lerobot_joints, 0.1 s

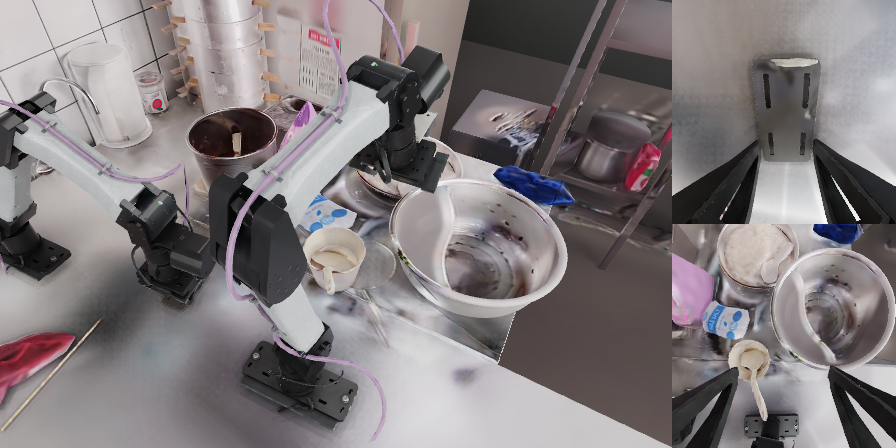R joints -14 75 90 -78 -5 -12, 280 -391 294, 45 -1 -89, -2 -100 1, 90. L joints -83 122 85 -58 -3 -88, 52 -28 18, 5 9 -99, 8 -99 -9, 51. Camera -309 -545 783, 64 30 -71, 44 -90 2
{"right_j1.pos": -13.6, "right_j2.pos": 75.3, "right_j3.pos": 90.0, "right_j4.pos": -78.0, "right_j5.pos": -5.5, "right_j6.pos": -11.6, "right_grip.pos": 100, "left_j1.pos": -83.4, "left_j2.pos": 121.9, "left_j3.pos": 84.9, "left_j4.pos": -57.7, "left_j5.pos": -3.4, "left_j6.pos": -88.1, "left_grip.pos": 57}

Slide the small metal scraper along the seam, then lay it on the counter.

{"right_j1.pos": -13.6, "right_j2.pos": 75.3, "right_j3.pos": 90.0, "right_j4.pos": -78.0, "right_j5.pos": -5.5, "right_j6.pos": -11.6, "right_grip.pos": 100, "left_j1.pos": -83.1, "left_j2.pos": 121.2, "left_j3.pos": 84.3, "left_j4.pos": -54.4, "left_j5.pos": -4.0, "left_j6.pos": -87.9, "left_grip.pos": 11}
